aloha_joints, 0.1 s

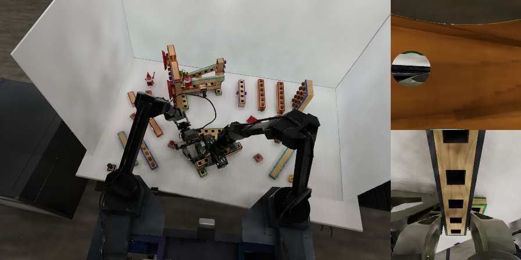R joints 40 21 38 55 34 53, 191 15 44, -21 43 -88, -87 -50 -3, 31. L joints -22 49 13 -44 81 156, 210 46 16, -78 -41 -48, 49 -87 -4, 31. Camera -197 31 996, 50 3 -87, 7 -100 1
[-0.390, 0.859, 0.221, -0.761, 1.416, 2.725, 0.46, 0.696, 0.361, 0.671, 0.953, 0.601, 0.917, 0.46]

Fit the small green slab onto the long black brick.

[-0.388, 0.857, 0.229, -0.761, 1.401, 2.720, 0.00, 0.662, 0.404, 0.626, 0.915, 0.666, 0.944, 0.00]
